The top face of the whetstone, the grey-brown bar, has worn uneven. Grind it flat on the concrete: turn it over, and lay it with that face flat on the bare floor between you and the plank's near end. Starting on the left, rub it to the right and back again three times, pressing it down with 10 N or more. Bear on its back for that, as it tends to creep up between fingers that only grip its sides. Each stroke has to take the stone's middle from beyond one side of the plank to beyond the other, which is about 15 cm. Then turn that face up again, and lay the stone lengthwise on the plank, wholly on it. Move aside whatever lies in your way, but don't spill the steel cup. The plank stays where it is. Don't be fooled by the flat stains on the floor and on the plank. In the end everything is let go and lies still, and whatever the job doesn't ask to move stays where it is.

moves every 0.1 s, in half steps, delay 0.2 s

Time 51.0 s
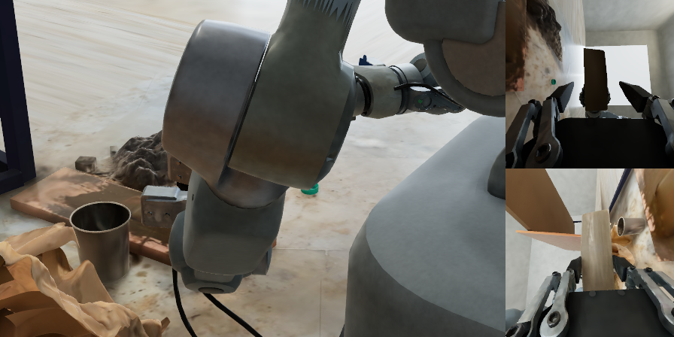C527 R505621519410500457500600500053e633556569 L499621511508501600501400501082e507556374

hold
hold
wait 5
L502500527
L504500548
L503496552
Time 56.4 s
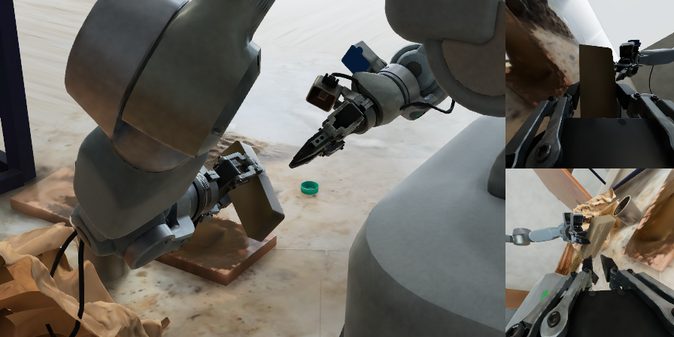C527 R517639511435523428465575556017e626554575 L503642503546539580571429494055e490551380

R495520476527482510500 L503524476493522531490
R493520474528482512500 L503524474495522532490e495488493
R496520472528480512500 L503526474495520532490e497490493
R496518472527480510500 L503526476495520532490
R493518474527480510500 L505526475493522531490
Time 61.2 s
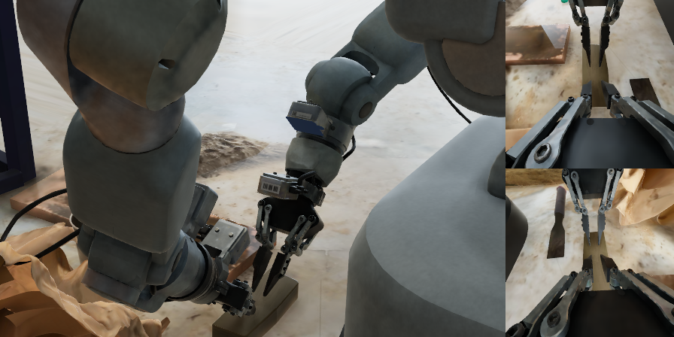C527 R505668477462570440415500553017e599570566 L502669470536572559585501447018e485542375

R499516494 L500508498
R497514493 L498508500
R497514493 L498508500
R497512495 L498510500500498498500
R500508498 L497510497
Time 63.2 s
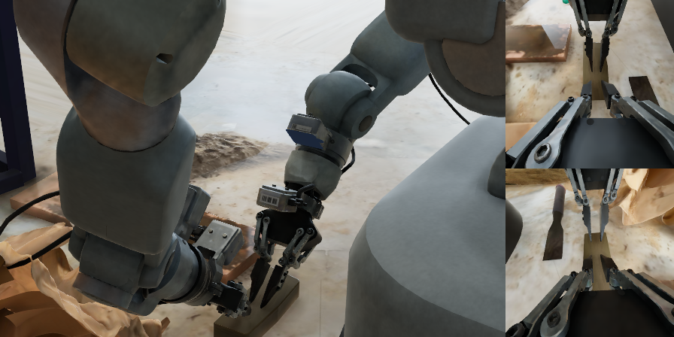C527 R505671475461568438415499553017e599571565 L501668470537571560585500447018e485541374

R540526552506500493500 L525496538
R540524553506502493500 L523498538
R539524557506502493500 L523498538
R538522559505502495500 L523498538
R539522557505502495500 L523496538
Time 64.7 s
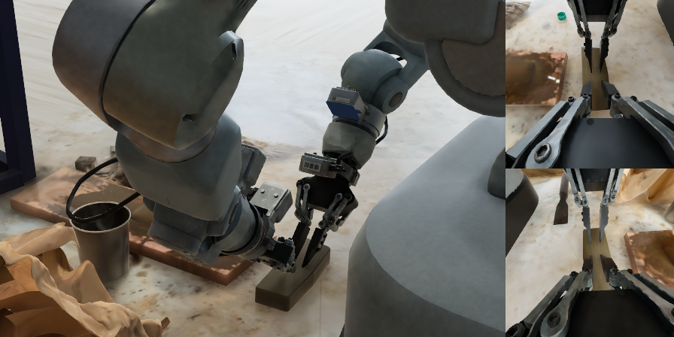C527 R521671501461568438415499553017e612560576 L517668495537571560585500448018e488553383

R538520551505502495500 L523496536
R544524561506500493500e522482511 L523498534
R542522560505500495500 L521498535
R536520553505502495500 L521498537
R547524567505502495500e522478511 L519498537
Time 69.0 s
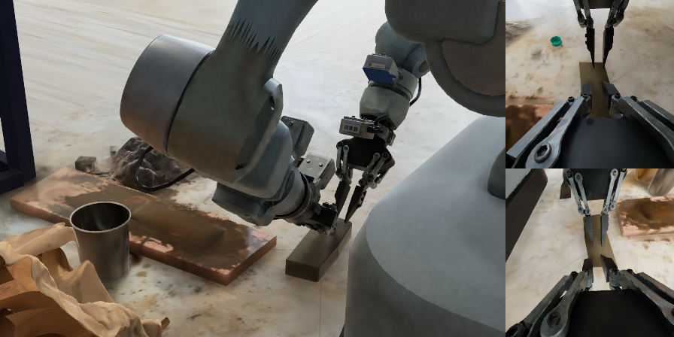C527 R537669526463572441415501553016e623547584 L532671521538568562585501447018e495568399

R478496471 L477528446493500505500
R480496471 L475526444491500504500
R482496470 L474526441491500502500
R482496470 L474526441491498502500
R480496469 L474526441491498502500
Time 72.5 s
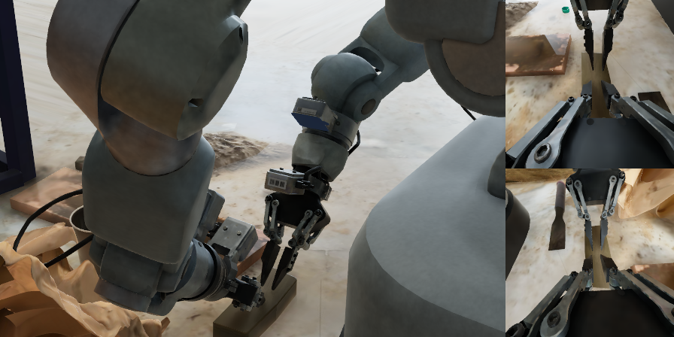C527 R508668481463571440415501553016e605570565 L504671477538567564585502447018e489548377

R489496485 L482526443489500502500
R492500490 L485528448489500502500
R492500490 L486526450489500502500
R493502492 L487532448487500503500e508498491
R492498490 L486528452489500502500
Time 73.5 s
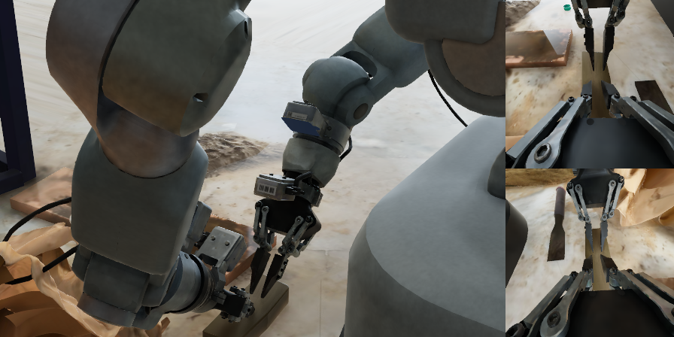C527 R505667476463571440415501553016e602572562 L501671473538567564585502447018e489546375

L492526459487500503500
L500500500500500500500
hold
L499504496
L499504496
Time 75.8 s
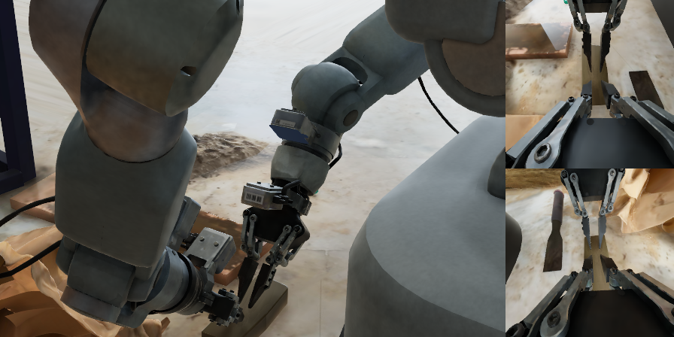C527 R500668470463571440415501553016e598574558 L498669466537570561585500447018e488541372

R494502491 L492498488
R494502491 L494498491
R493502492 L495498493
R497502497 L497498495
hold
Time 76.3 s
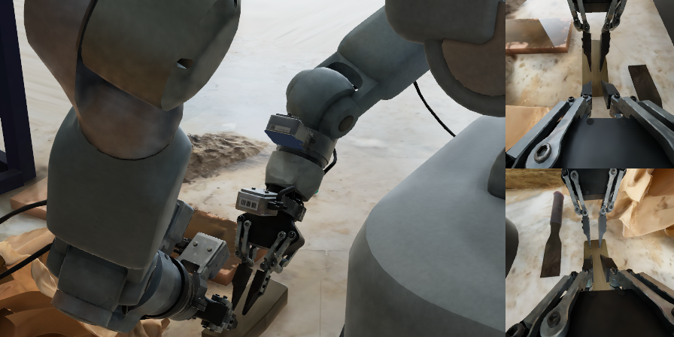C527 R498668467463571440415500552016e596575557 L496669463537571560585500447018e487540372

hold
hold
R504510501 L498492498
R504520501 L500490498
R511524506 L500494500
R518522510 L503498503
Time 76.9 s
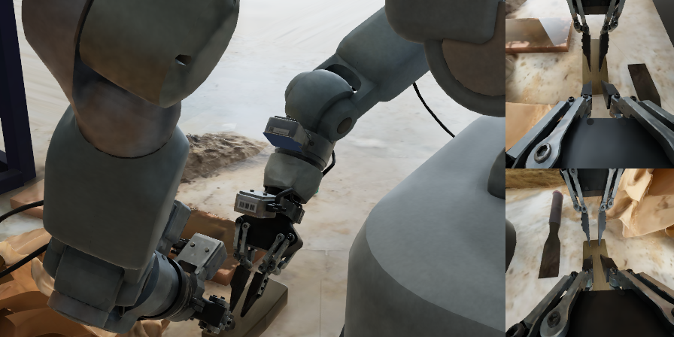C527 R498670468463571440415500553016e596575556 L495668462537571560585500447018e487540371

R523522517 L505500507
R529526525 L510500512
R534526534 L515498524
R534526540503502495500 L518498528
R537526545504502493500 L522498533
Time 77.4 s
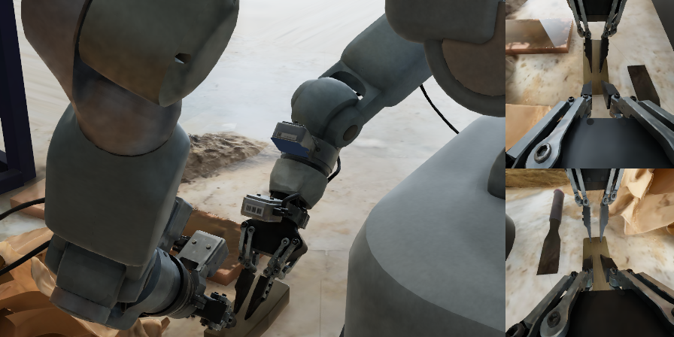C527 R500671469461568438415499552016e597575557 L496668464537571560585500448018e487540372

R539526547506502493500 L522498533
R539526547506502493500 L520498533
R539526547505502495500 L520498531
R539526547505502495500 L520498531
R539526547506502493500 L522498533
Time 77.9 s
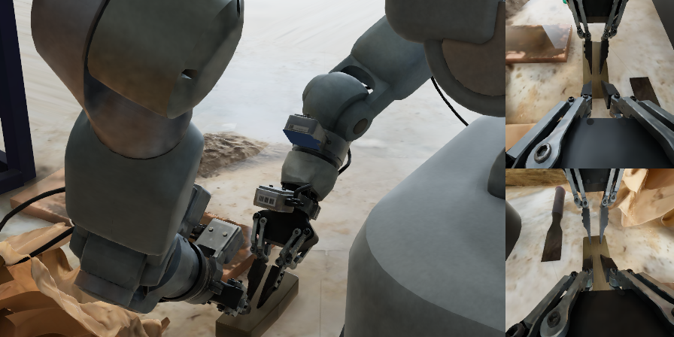C527 R504671476461568438415499553016e601573561 L501668471537571560585500448018e488543373

R549532558506500493500e531486517 L520498533
R546528555506500493500 L520498533
R539528545506502493500 L520498531
R541528548506502493500 L520498533
R543526550506502493500 L520498533
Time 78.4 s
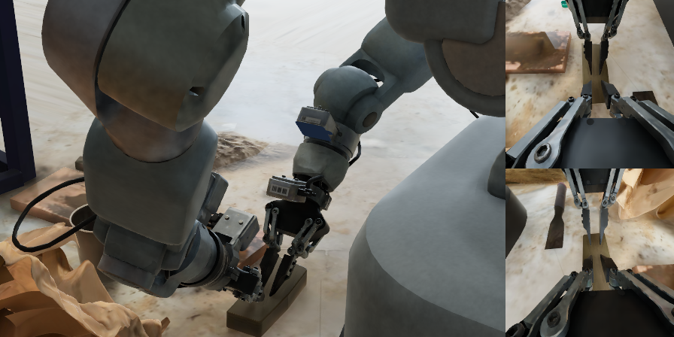C527 R508671483461568438415499552016e606570564 L506668478537571560585500448018e489546375

R543526550506502493500 L520496533
R543526550506500493500 L520496531
R543526548506500493500 L520498531
R543526550506502493500 L520498531
R541524550506502493500 L520498533
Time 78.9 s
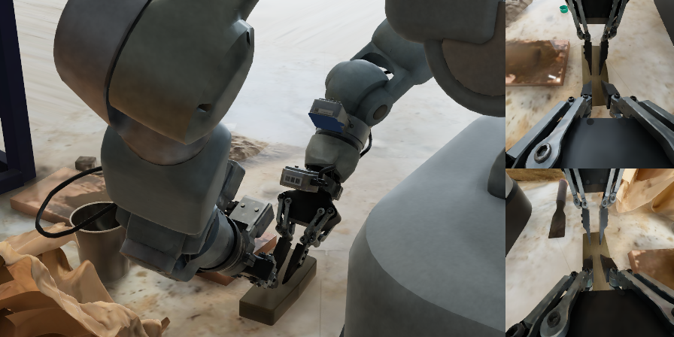C527 R513671490461567438415499552016e610567568 L510668485537571560585500448018e490550378

R543524550506502493500 L520498533
R543524548506500493500 L518498532
R543524548506500493500 L518498530
R541522548506502493500 L520498531
R541522550506502493500 L520498531e514520513
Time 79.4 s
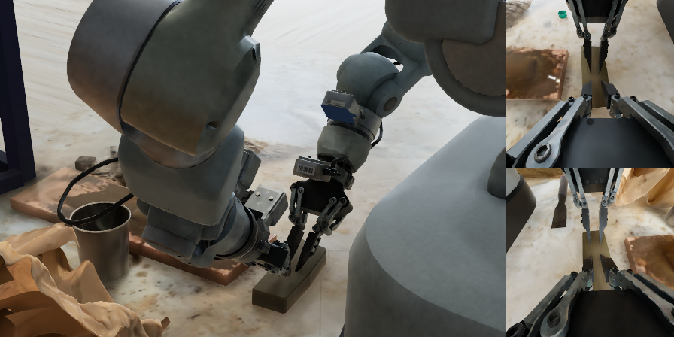C527 R518671497461568438415499552016e613563571 L515668492537571560585500448018e491553381

R541522546506500493500 L520496531
R539522545506500493500 L520496531
R539522545506502493500 L520498531
R539522547504502493500e523488505 L520498533
R541522546503502495500 L518498532
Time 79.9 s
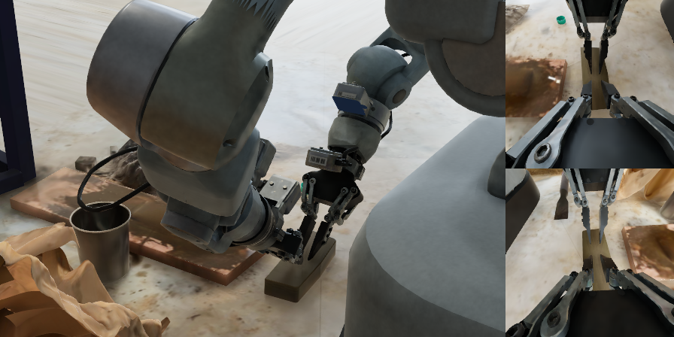C527 R523671505461568438415499553016e617560574 L519668500537571560585500448018e493558384

R539522545505502495500 L518498530
R539522545506500493500 L518498530
R539522547506500493500 L520498531
R539522547506502493500 L518498530
R539520549505502495500 L518498530
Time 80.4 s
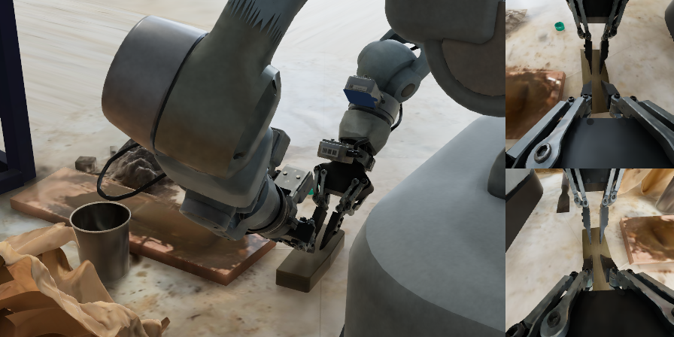C527 R527671511461568438415499552016e620557576 L524668507537571560585500448018e495562388

R541520550503502495500 L518500530
R541520548504502493500 L517496528
R537520545506502493500 L513494523
R536520542506500493500 L512492521
R535520538503500495500 L512492521
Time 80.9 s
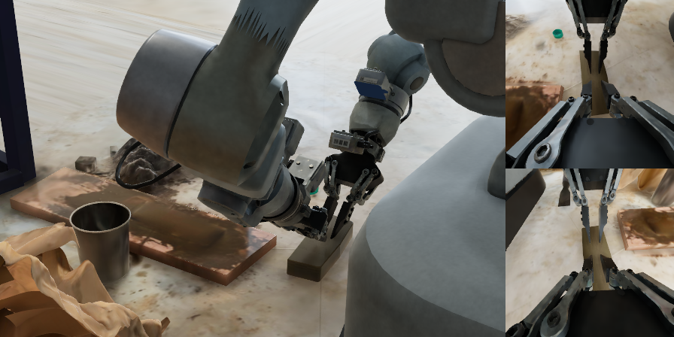C527 R532671519461568438415499553016e623554578 L528668513537571560585500448018e496565392

R533520536503502495500 L510494519
R529520529506502493500 L507498514
R527520526506502493500 L508500512
R527520526506502493500 L506500511
R529520529504500493500 L505500513
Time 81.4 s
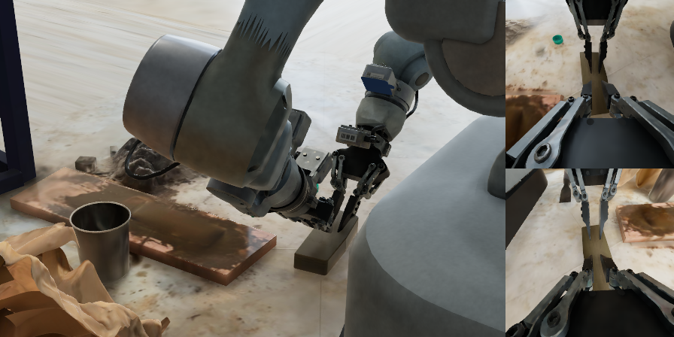C527 R534671523461568438415499553016e624552579 L531667517537571560585500448018e497567394

R529520529503500495500 L505500513
R529520529505502495500 L508500512
R525520526506502493500 L505500507
R524522520506502493500
R523522517504502493500
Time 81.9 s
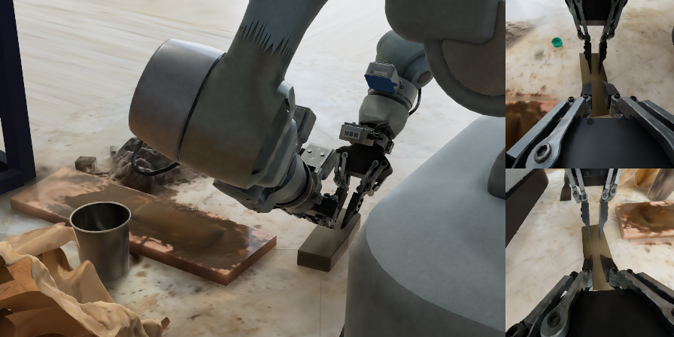C527 R536671525461568438415498553016e624551579 L532667519537571560585500447018e498568396

R523522517504502493500
R500500500500500500500
hold
R503500503
hold
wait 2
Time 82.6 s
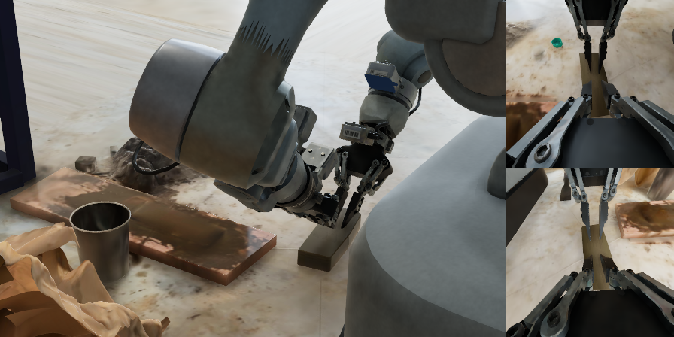C527 R536671526461568438415499553016e625551580 L532667520537571560585500447018e498568397

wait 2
R514490519503500497500 L513506523
R525482538506500493500 L526516551
R513484527 L522518540
R495488503 L504524509
R493492494 L494526482
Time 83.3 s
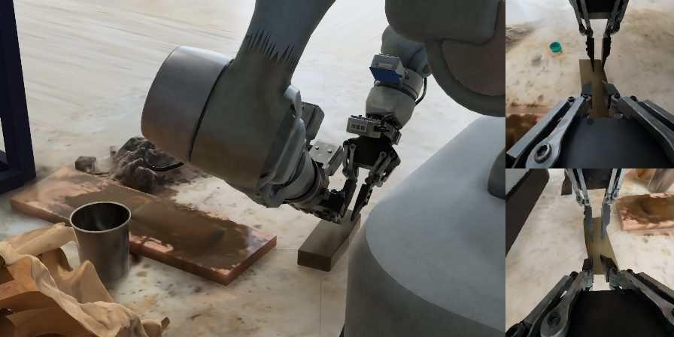C527 R540669531463572441415500553016e627548581 L536668527537570560585500447018e499571401

R497494497 L496522479
R493496494 L494522472
R488496487 L490526461
R481496475 L483526453
R476494468 L478526448
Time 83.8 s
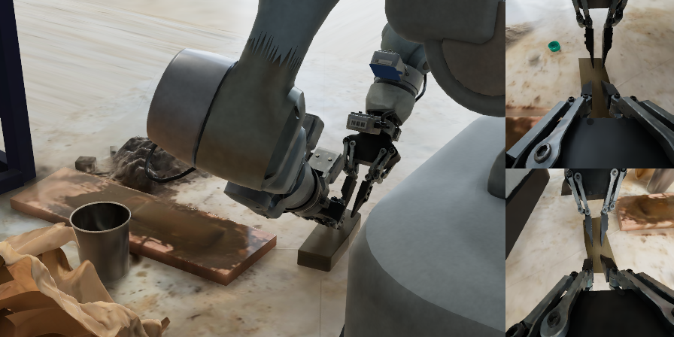C527 R539669530463572441415500553016e627548581 L535671525538569562585502447018e500571401

R477494466 L475526446494500501500
R478496467 L475528444494500501500
R478496467 L476528442491500502500
R477496466 L474526441491498502500
R476496468 L472526439491498502500
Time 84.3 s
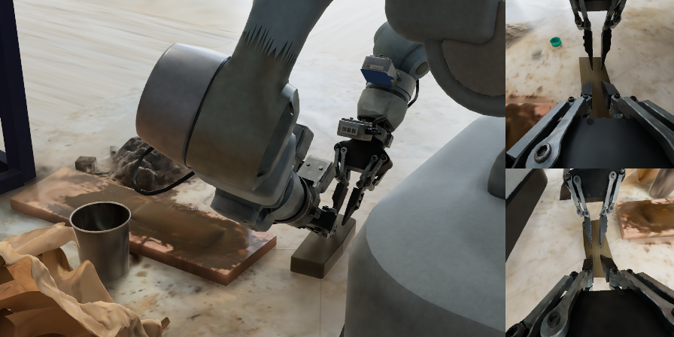C527 R535669523463571441415500553016e625550580 L531671519539567563585502447018e498568397

R476496468 L474526439491500502500
R478496467 L474526439491500502500
R478494467 L474526439491500502500
R478494467 L476526440491500502500
R478496467e496518483 L476526440491498502500
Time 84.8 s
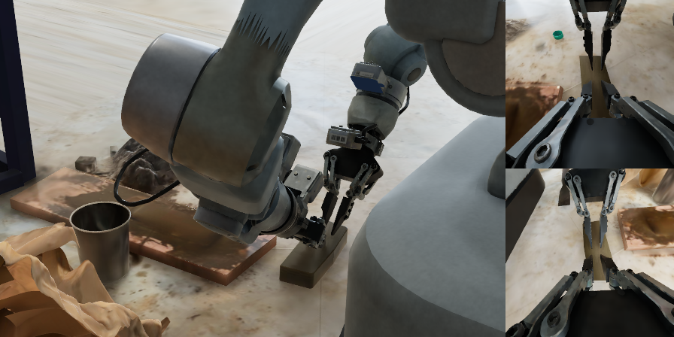C527 R530669516463571440415500553016e623554578 L527671512538567563585502447017e496565392

R477496466e496520483 L474526439491498502500
R478494467 L475526437489500502500
R478494469 L475524437489500502500
R478496469 L474524439491500502500
R478496467 L474522439491498502500
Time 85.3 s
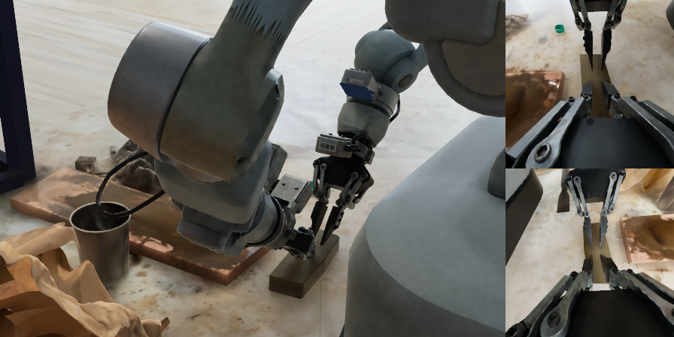C527 R526669509463572441415500553016e621558575 L522671505539568563585501447017e495562388

R478496467 L474524439491498502500e505484475
R477496466 L476524440491500502500
R476496468 L476524442491500502500
R478494469 L476524442491500502500
R480496469 L474522439491498502500
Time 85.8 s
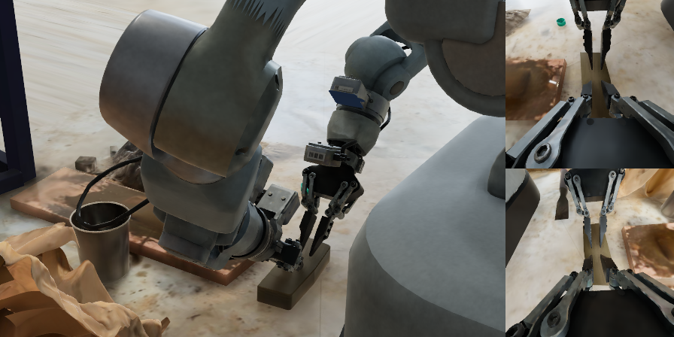C527 R521669502463571440415500553016e618561572 L518671497538568563585501447017e495558384

R478496467 L476524442491498502500
R478496467 L478526442491500502500
R478496469 L478524442491500502500
R478498469 L475524437491500502500
R480498471 L475524437491498502500
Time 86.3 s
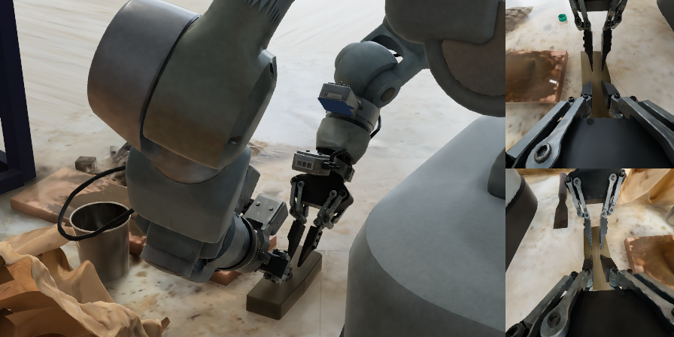C527 R517669495463571440415500553016e614565569 L514671491538568563585502447017e493555381

R480498471 L476526440491498502500
R480498471 L476526440491500502500
R480498469 L474526439489500502500
R480500471 L473526437489498502500
R480500471 L473526435491498502500
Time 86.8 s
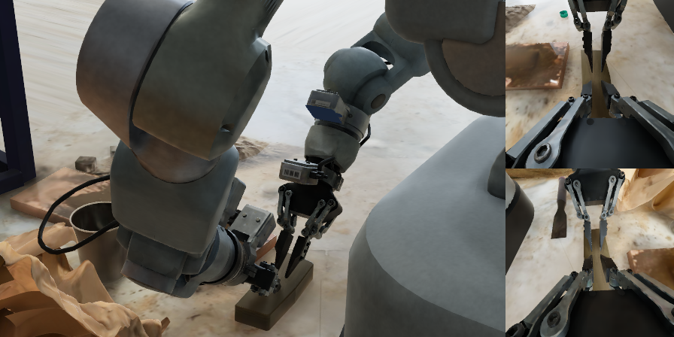C527 R512668488463571440415500553016e611568565 L509671484538567563585502447017e492552378

R480498471e489516477 L473526433491500502500
R480498471e489516475 L473524433489500502500
R482494472 L465530415489500502500e502482482
R485492476 L465528425489498502500
R489496485 L484526452489498502500
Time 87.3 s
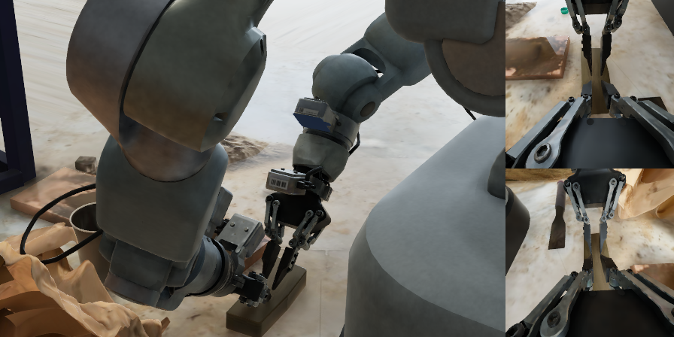C527 R508668481463571440415500553016e608572561 L504671477538567563584502447017e492549376

R489494483 L485524448489500502500
R489494483 L480522441489500502500
R487494483 L480522441489498502500
R488498487 L488522452491498502500
R490500488 L491524457491500502500
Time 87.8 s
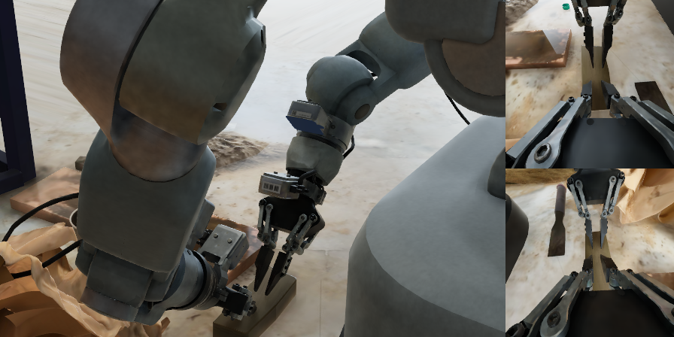C527 R506667477463571440415500553016e606573559 L501671472538568563585502447017e491547374

R492500488 L489522455489500502500
R490496488 L488522452489500502500
R492494490 L486522450489500502500
R493494492 L487522454492500500500
R495494493 L490522459492500500500
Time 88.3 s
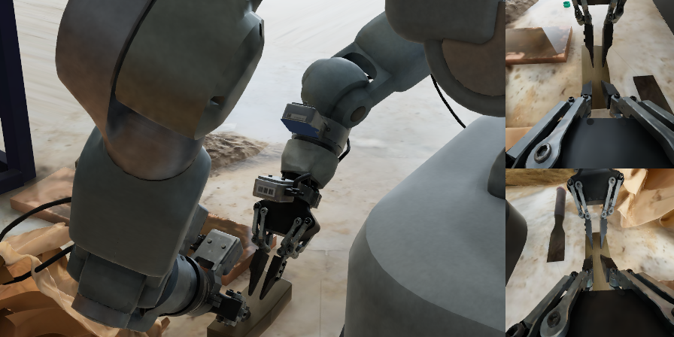C527 R504667475463571440415500553016e605574557 L500671470538568563585502447017e491546374

R495494495 L493522464489500502500
R495496495 L495522466489498502500
R495496497 L493522464489498502500
R500500500 L500500500500500500500
R500500500
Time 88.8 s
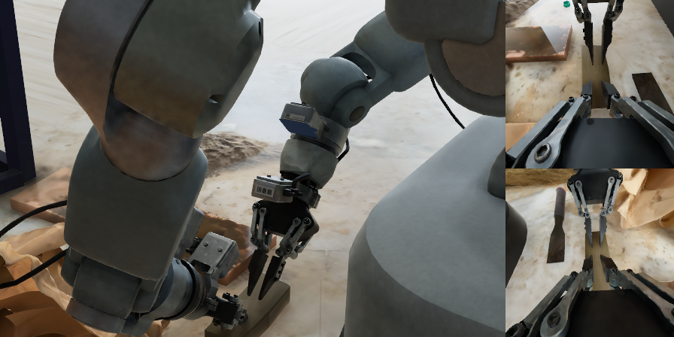C527 R504667474463571440415500553016e604574557 L499671469538567563585502447017e491546373

L499500496
L499500496
L501502496
L501502496
L499502496
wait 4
R490506490 L496490489494500501500
R480514477 L493480484489498502500
R485518485 L495482495
R498522498 L503486513
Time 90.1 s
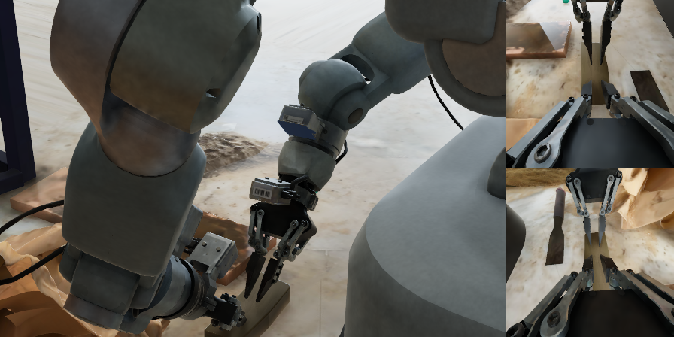C527 R502668472463571440415500553016e603575556 L498670465537572559585500447017e491544372

R510524512 L506494511
R516522514 L504494511
R523520519 L506494518
R529524527 L510496521
R533524536 L515496528
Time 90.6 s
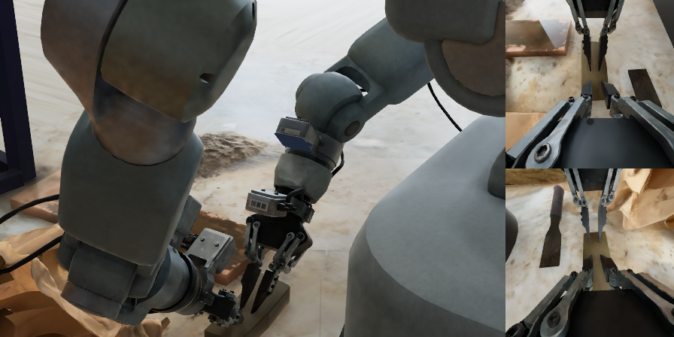C527 R502671472462569439415499552016e602576555 L498669466537571560585500448017e490543371

R536524544503502495500 L518496532
R538524551505502495500 L521496537
R538524551505502495500 L521498537
R541524550506500493500 L521498535
R540522552506500493500 L521496535
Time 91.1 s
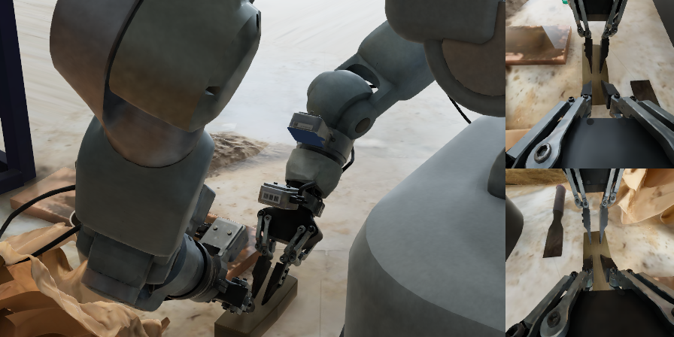C527 R506671478461568438415499553016e606573558 L502669473537571560585500448017e491545373

R540522552505500495500 L521496535
R540520553505502495500 L521496537
R540520552505502495500 L521496537
R539520549505500495500 L519496535
R539520547505500495500 L519498535
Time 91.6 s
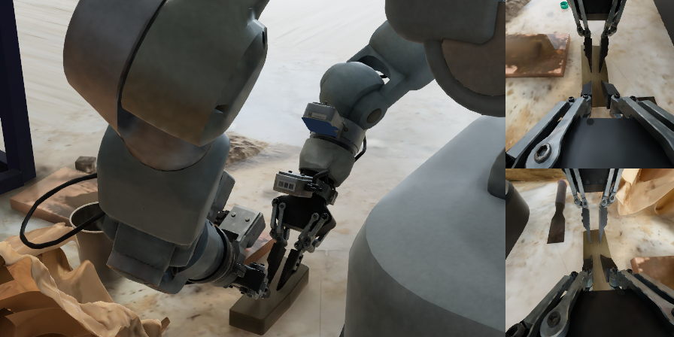C527 R511671487461568438415499553016e610570563 L508669481537571560585500448017e492549375

R539520547506500493500 L519498535
R539520549504502493500 L521498537
R539520549503502495500e527486508 L521496537
R539520549505500495500e527486508 L521496535
R537520547505500495500 L519496535
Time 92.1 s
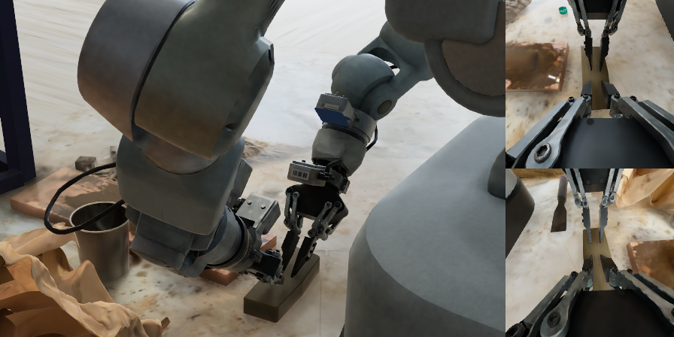C527 R516671494461568438415500553016e615567566 L513669489537571560585500448017e493553379

R539518547505500495500 L519498535
R539520547505500495500 L519496535
R539520547505500495500 L521496535
R539520547503502495500 L521496535
R539518547503502495500 L521498535
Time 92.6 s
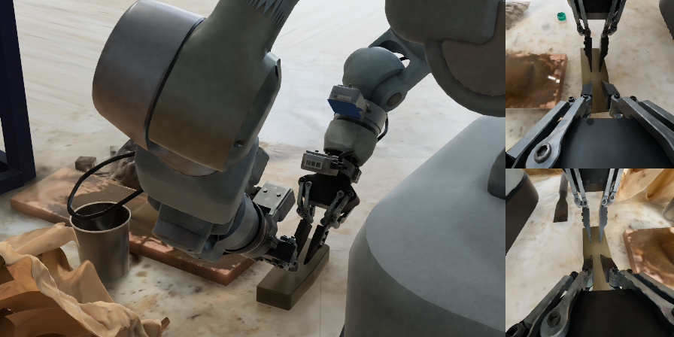C527 R521671502461569438415499552016e619563569 L517669496537571560585500448017e495557382

R541518550505500495500 L519498535e515522515
R539518549505500495500 L519498535e515522517
R539518547505500495500 L519498535
R537520545503500495500 L520498533
R537520545503502495500 L519498535
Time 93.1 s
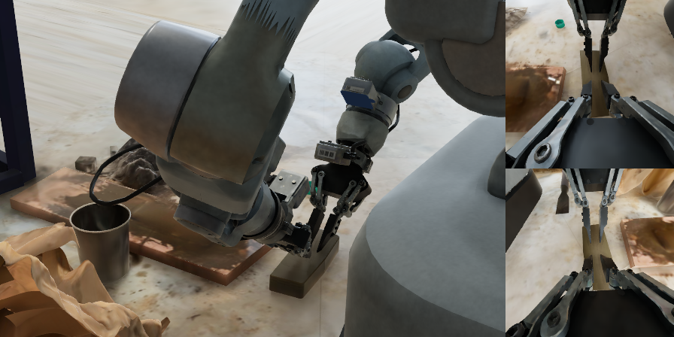C527 R527671511461569438415499552016e622559572 L523669505537571560585500448017e498562387

R539518547506502493500 L518498532
R541518550506500493500 L518498532
R539520547505500495500 L516496530
R537520547503502495500 L515492528
R537520547503502495500 L513490525
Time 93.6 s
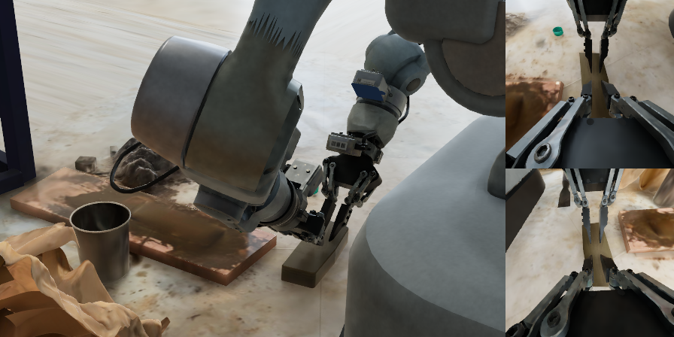C527 R531671517461569438415499552016e625556574 L527668512537571560585500448017e499565391

R536520542505500495500 L511492523
R540522543506500493500e514492501 L510494521
R531520535506500493500e513496499 L507498516
R525520526505502495500 L505498513
R527520526505500495500 L505500513
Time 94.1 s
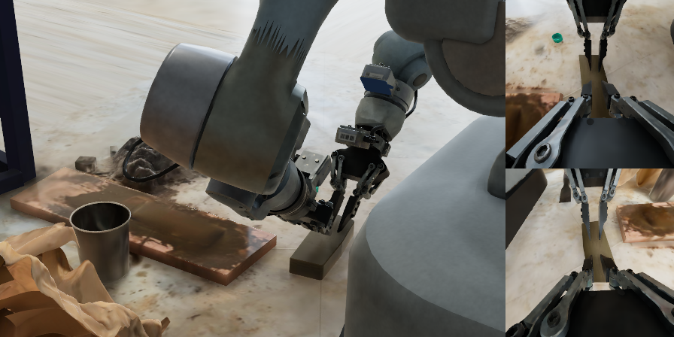C527 R534671523461569438415499553016e626554575 L530667517537571560585500448017e500568393

R529520529505500495500 L507500514
R530520531504500493500 L507500514
R530522531504500493500 L505500513
R527522526506500493500 L503502513
R524522523506502493500 L502502509
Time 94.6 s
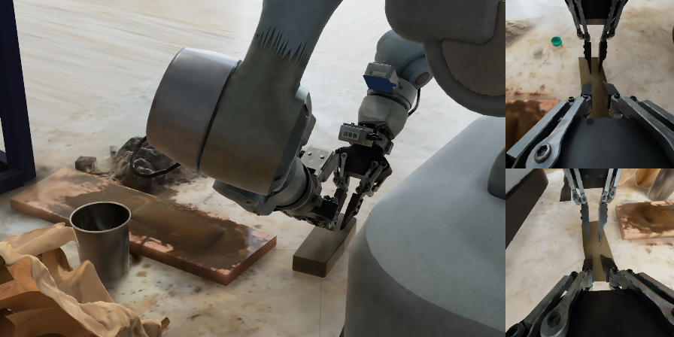C527 R536671525461568438415499552016e627554575 L532667519537571560585500448017e501569395

R524522521506502493500 L501504504
R524522521506502493500 L499504504
R524520521506502493500 L499500504
R500500500500500500500 L500500500
hold
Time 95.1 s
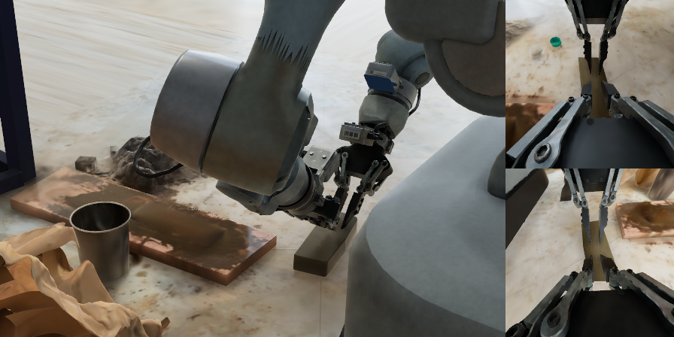C527 R536671525461568438415499553016e627554576 L533668520537571560585500448017e501570397

R503500503
R503500503
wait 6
R503490503503500497500 L499510506
R505482507506500493500 L502522511
R500482502 L498524500
R493488496 L495522485
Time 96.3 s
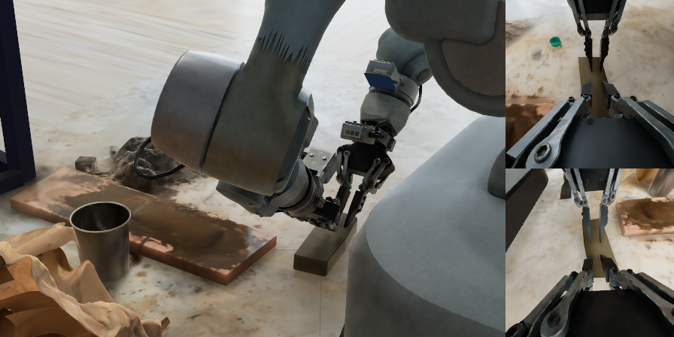C527 R538670527464571440415501553016e628553576 L533670521537571560585500447017e502570397

R490494492 L489522475
R486496487 L485526464
R479496475 L479526457
R476496468 L474526451494500501500
R475496464 L472528447493500503500
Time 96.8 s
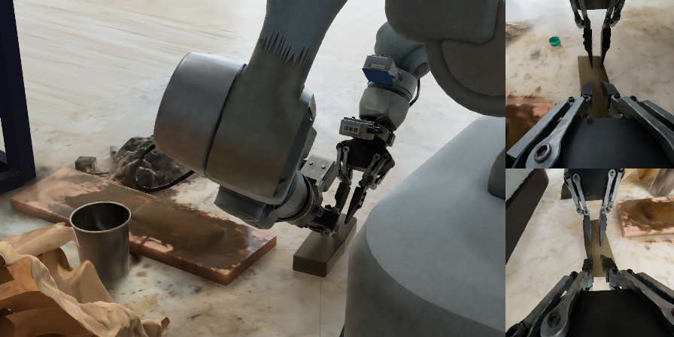C527 R536669525464572440415501553016e628552576 L532671519538568563585501447017e502570396

R477494466 L471528445491498502500
R475494466 L469526442491498502500
R475496466 L468526438491500502500
R475496464 L470526438491500502500
R475496466 L472526441491498504500
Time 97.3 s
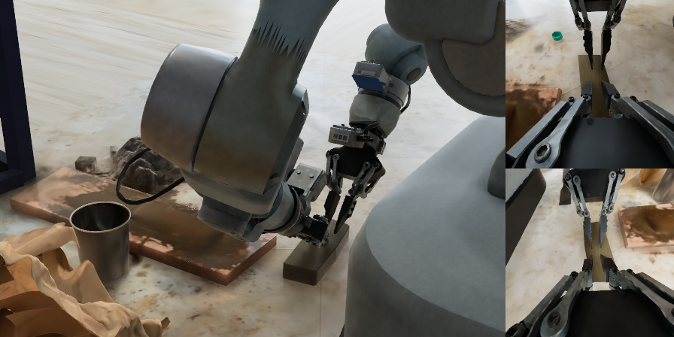C527 R531669517464571440415501553016e626556574 L527671513539567563585501447017e500567392

R475494466 L472526441491498504500
R475494466 L474526441491500502500
R477496466 L472526441491500502500
R475496466 L472526441491498502500
R475496466 L472526441489498502500
